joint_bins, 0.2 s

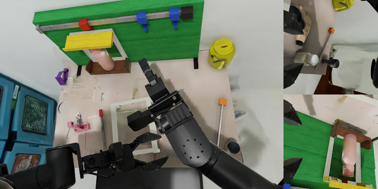R joints 1 -44 42 -124 68 25 30, 462 -84 202, 81 35 -46, 37 31 88, 76. L joints -5 41 -67 -121 16 23 0, 193 -126 111, 29 -82 -50, -94 -33 1, 67. Camera 150 -205 829, 32 21 -93, 3 -98 -21

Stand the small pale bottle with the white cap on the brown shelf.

155 120 98 109 78 141 114 182 128 109 125 139 113 134 117 156
